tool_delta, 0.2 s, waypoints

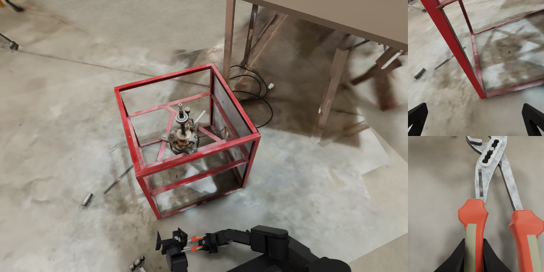R -18 1489 275, -73 67 -15, -20 0 98, 17. L -168 1236 297, -35 36 87, 92 31 24, 99. Camera 1536, 0 82 57, 100 0 0

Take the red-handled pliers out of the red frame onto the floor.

R486492526500497502483 L500500500500500500499
